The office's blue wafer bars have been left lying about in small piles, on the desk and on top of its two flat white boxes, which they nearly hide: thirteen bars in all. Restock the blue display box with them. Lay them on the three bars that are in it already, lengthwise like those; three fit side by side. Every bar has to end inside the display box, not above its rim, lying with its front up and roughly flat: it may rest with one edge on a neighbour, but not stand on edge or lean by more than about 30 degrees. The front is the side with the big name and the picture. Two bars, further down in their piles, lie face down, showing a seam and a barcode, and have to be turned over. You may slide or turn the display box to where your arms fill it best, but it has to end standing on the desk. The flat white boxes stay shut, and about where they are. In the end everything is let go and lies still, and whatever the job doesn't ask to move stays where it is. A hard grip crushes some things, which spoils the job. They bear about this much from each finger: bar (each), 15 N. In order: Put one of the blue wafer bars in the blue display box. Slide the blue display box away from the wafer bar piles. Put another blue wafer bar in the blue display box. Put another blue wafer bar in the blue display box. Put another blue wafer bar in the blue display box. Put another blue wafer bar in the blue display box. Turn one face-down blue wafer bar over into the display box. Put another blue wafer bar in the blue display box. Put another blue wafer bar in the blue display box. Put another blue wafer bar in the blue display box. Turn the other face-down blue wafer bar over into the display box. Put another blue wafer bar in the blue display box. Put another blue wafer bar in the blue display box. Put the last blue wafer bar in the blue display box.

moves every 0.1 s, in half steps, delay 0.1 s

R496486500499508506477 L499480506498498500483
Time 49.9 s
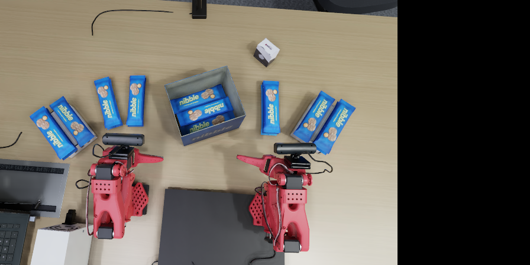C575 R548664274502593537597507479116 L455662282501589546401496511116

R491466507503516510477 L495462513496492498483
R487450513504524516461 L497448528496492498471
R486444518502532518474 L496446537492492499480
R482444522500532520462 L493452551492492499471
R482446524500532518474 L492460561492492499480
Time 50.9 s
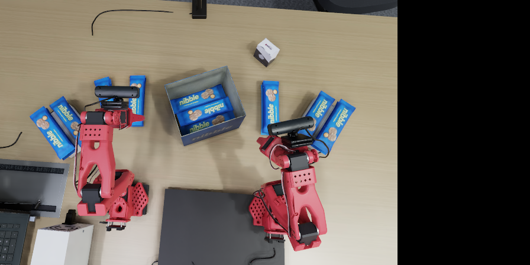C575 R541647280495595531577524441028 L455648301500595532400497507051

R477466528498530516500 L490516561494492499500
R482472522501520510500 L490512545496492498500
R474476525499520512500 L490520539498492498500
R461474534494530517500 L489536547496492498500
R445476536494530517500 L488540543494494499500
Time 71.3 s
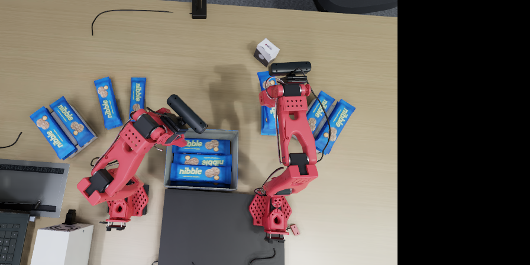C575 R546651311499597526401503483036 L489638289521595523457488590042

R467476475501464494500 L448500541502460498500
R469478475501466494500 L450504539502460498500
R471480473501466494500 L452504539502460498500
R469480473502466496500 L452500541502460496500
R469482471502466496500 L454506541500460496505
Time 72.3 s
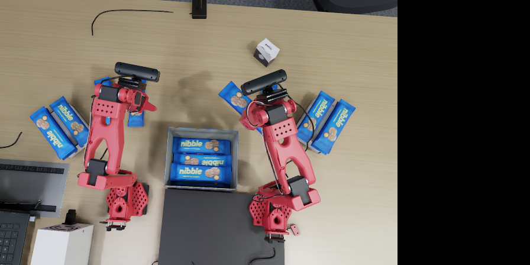C575 R528639298489595529433514427036 L464643308505596528410492543047

R459492470504464498500 L445520536500460496500
R459492468504464498500 L443522532500460496500
R454496466502464498500 L441522528500460496500
R450498467500464500500 L438526522500460496500
R450500463500466498500 L436528521500462496500
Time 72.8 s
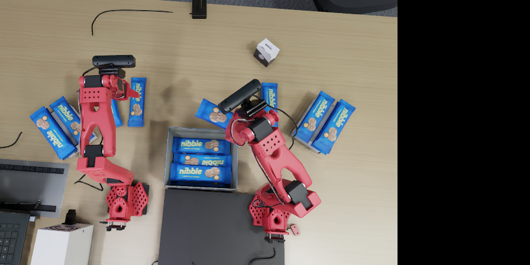C575 R517637289481595526460517410036 L450650316498597526401496510048

R452504463498468498500 L437532516500464496500
R469504475498480498500 L459520510502476498500
R478504480498484498500 L468520503500480498500
R478502478500482500500 L464526502500478498500
R477502476500482498500 L464528500498480498500
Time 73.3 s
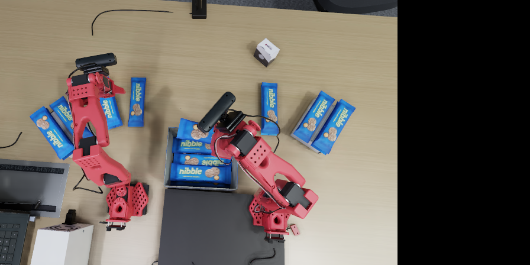C575 R508637281476595521482517403036 L439656319494597524401498487048

R482502482500486498500 L474524499498484498500
R487502487500492498500 L480518498500486498500
R491504491500494498500 L482514498500488498500
R493504491498494498500 L483514496500490498500
R493502489500494498500 L483514496500490498500
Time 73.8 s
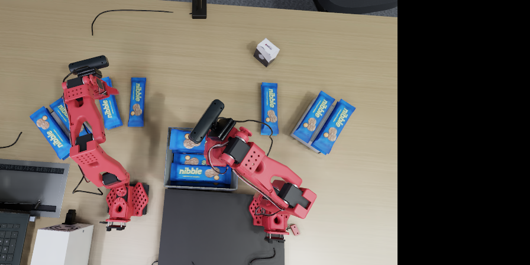C575 R504637278474595519492517402036 L434661319493597523403499477048

R493502491500494498500 L486514497500492498500
R493504491500494498500 L486512497500492498500
R493502491500494498500 L486512497500490498500
R493502493 L488510497500492498500
R496502498 L492506497
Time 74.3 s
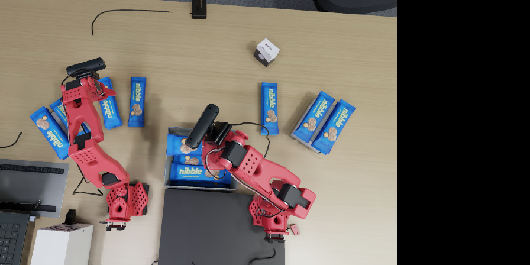C575 R503637275473595517497517402036 L431663319492597523404499472048

L494502499
L494502499
L494502499
R500504498 L496502498
hold
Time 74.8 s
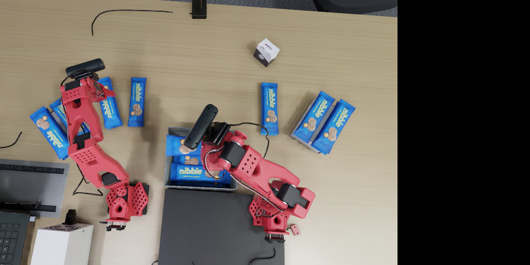C575 R502637275474595517497517401036 L431664319492597522404499471048

hold
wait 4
R502522504495502494500 L498510498
R507542509493506487500 L500522498
R505562514493506487500 L500524498
R503570514495504490500 L502520500
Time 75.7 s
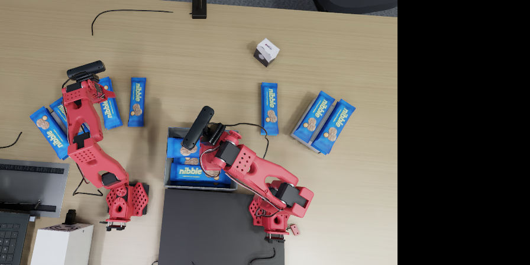C575 R503642275479597514498514401036 L430667319492597523405499470048

R505558510495502490500 L500514500
R505556508 L500514498
R503566510 L500514500
R507556505 L506508501500502500494
R504536504 L510500503500502500494
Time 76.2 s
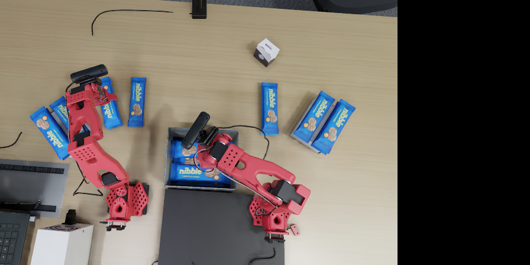C575 R503658277484598511498511401036 L430671318492597523405499470047

R501522506 L511498505500502500488
R505518506 L509498505500504500488
R502510504502502502514 L509498505500504500488
R502506502500502502506 L506500503500502500488
R498498500 L506500501500502500494
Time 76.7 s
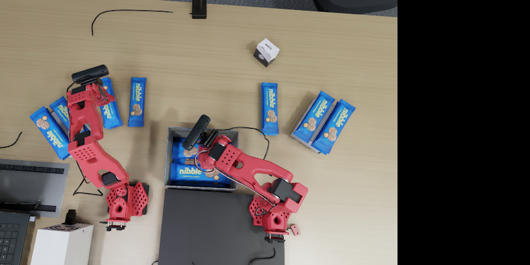C575 R503663278484598512498511401041 L431671318492597522405499469035

R496492498502502504500 L506500501500502500494
R496476500 L506498503502502500494
R498464502 L504498504502502500504
R498476502500502500494 L503470506
R498494500498502498494 L499442506
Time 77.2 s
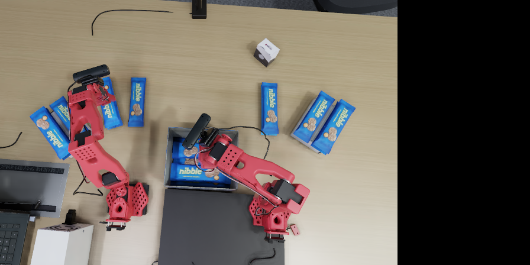C575 R503660277484598511497511401041 L431671318493598521405500470035

R499502494493502493488 L497438506506500501500
R499500490493502491488 L498442504508500503500
R497498490493502493488 L500468500
R497498490493502491488 L498486504
R497500492493502491488 L498494502
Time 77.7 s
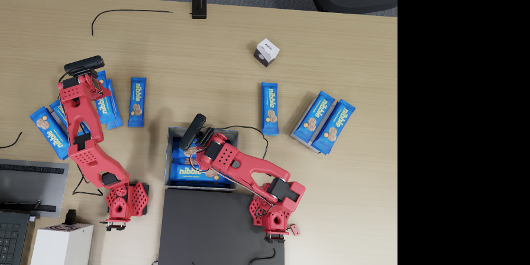C575 R503659275491599506497506400023 L432661318493597521405500470035

R497502494495502494489 L498494504
R500512496498502498491 L498494504
R502520498500502500493 L498494502
R500522500
R502524500
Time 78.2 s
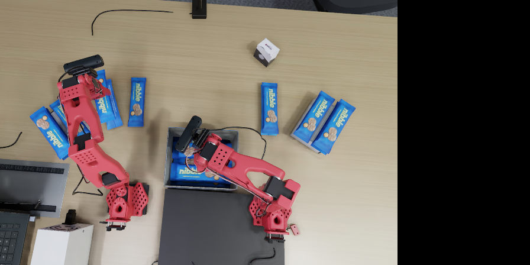C575 R503661274495600504497504400004 L431660319493597522405500470035

R499512492500502500520
R498502482500502502521
R498500480500500502525
R500500484500500502515
R497474492502500504508 L516494498498510500500
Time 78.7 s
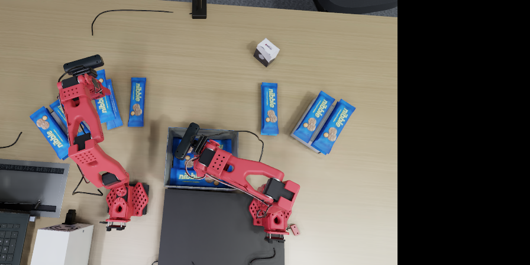C575 R503664271496600503497503400028 L431660319493597522405500470035

R494446501503500506500 L530488497498522502500
R492430505507500513500 L538482498500528504500
R490426505510498521500 L536480496500528504500
R492430505512498521500 L538484494498528504500
R505432512512504521500 L538482494500528504500
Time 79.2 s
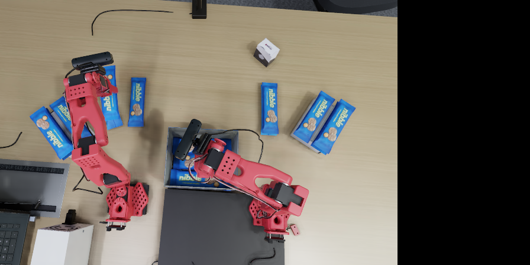C575 R502650271487599507497507400033 L439655319494596526401498487035

R516432518512510523500 L541478492500532504500
R516448518510510519500 L533484491500526504500
R529478531505522508500 L537484486500528504500
R543496544500532500500 L547478483498536504500
R549500545500536500500 L552474481501540506500
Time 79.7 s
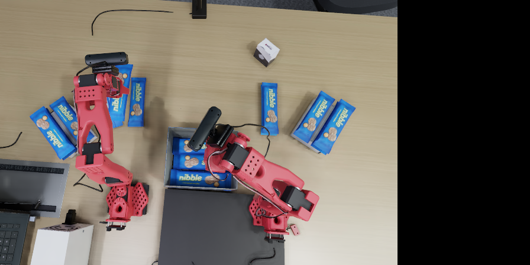C575 R506638276476595517484514402033 L449649317498596529401494512035

R551498543500536500500 L548476477503538506500
R552500541500538500500 L546476475505538506500
R554500537500538500500 L543480472501538506500
R552504535498538500505 L543480470501538506500
R548508533498538500505 L543482470503540506500
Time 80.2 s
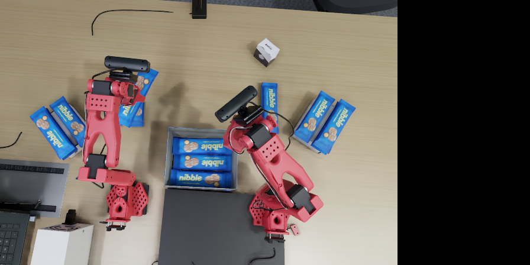C575 R519638287482595525453514413034 L462641311504594533411489544035

R542510536498538502507 L545486467503540506500
R538508536500538504505 L545488467502538504500
R536510539501538506507 L545492467502540504500
R534514537498538504505 L545494465500540504500
R532520537496538504507 L545496463498538504500
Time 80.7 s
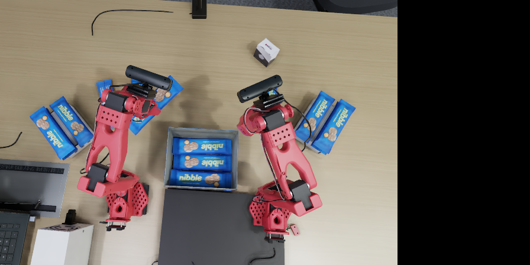C575 R529641296490596526427510433043 L474637303513593534432484571035

R530520539501538506505 L547496465500540504500
R532522539501538506500 L551494463502540502500
R532524537498538504500 L553494463504538500500
R534528535498538504500 L552498459502540500500
R536530535501536506500 L552502457500540502500
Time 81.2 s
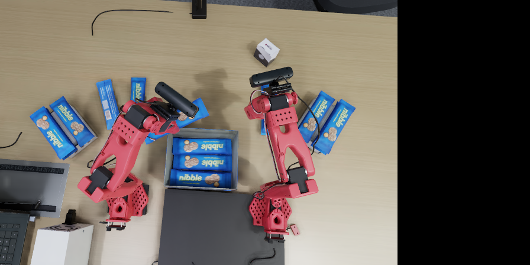C575 R537648305495597524408505461049 L488636293522594528461483590035

R539536532501536506500 L550502453500540500500
R537536528500536504500 L541502452500536500500
R526524517500524504500 L525502469500524502500
R521522512500518502500 L518504476500518502500
R521526510500520502500 L519504474500520502500
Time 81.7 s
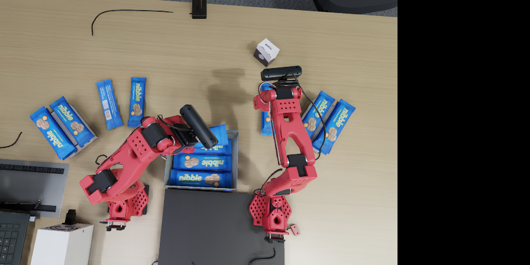C575 R544656311498597523401502486049 L498635282530593521487482597035

R523530506498518502500 L517504474500520502500
R519522506500514502500 L514504478500516502500
R516520502496512502500 L510502483500512502500
R512516503498510502500 L507504487500510502500
R513514505500510502500 L507502489500510502500
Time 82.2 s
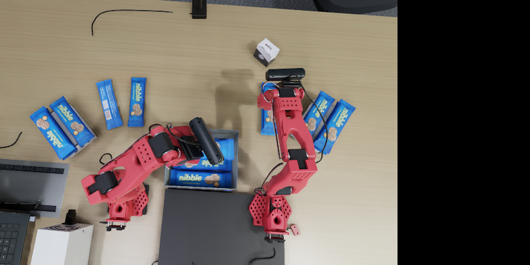C575 R548661313500598522400501497049 L501635276532593517499482598035

R513510505502510502500 L507502489500510502500
R511512505502510502500 L509504487500510502500
R510514503500510502500 L507504487500510502500
R510514499498508500500 L505504491500508502500
R508506499 L504504498
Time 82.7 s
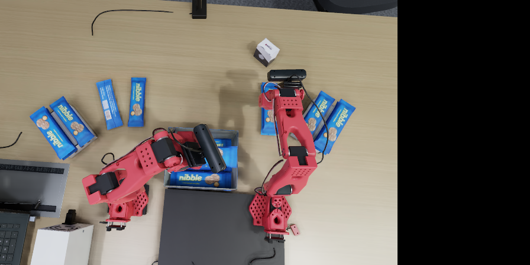C575 R550664314500597522400500503049 L503635273533593515505482598035

R506504499
R506502499
R506504499
R506504499
hold
hold
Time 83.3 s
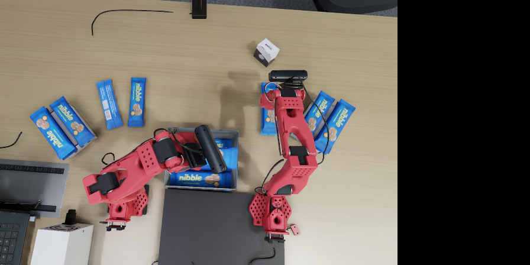C575 R550665314501597522400500504049 L503636273533593515507482598035

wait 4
R500510502 L500526502495494509500
R500520500 L499552506490488517500
R500522498 L496570504490490517500
R500518498 L494572505493494513500
R498516498 L492570503495494511500
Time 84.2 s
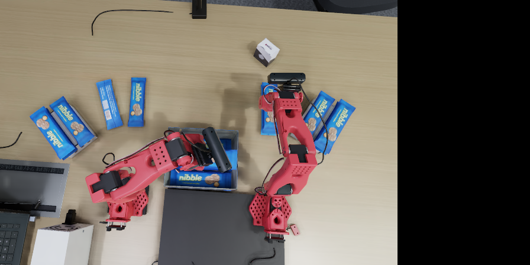C575 R551668314501597523400500505049 L504646273525596512507486599035

R500514498 L496560500497496506500
R500514500 L496554496
R502508500500498500494 L496538496
R504500500500496498494 L494526499
R504498502502496498488 L496512500500498500514
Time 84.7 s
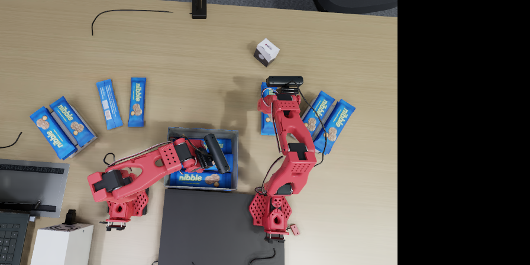C575 R551672313501598522400500505046 L504658273522597510507488599035

R504498502502498500488 L496506502500498502508
R502498502500498500488 L496500504500498500505
R500498500500498500488 L497494506
R500498500500498500494 L501466506
R500496502502498500494 L501440506502498498500
